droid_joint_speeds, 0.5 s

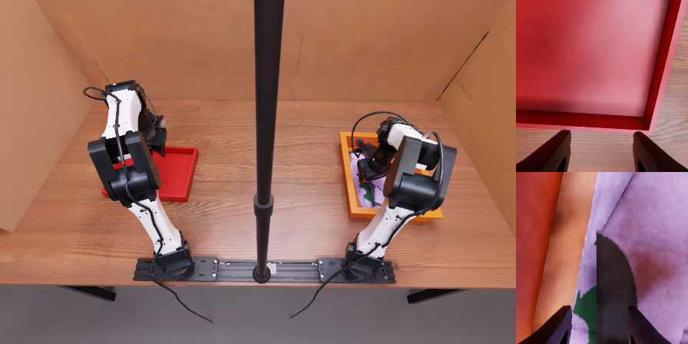R joints -18 103 68 -55 -2 -35, 301 -346 63, 2 2 -100, 28 -96 -1, 34. L joints 19 106 96 -80 0 19, 324 362 163, 0 -1 -100, 0 -100 1, 39. Camera -190 30 845, 55 0 -84, 1 -100 0

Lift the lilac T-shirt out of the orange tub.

[0.01, 0.02, -0.10, 0.13, -0.01, 0.01, 0.62, 0.00, 0.00, 0.00, 0.00, 0.00, 0.00, 0.58]
